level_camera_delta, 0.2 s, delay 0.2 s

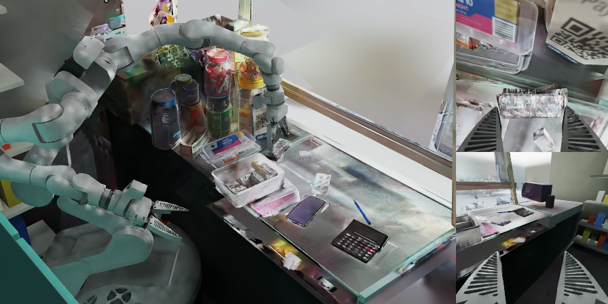R -147 1137 1248, 92 37 -9, -9 -1 -100, 119. L 208 1180 1800, 14 99 -8, 55 -1 83, 119. Camera 1236, 0 56 83, 100 0 0

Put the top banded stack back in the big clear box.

L501518498499500500501
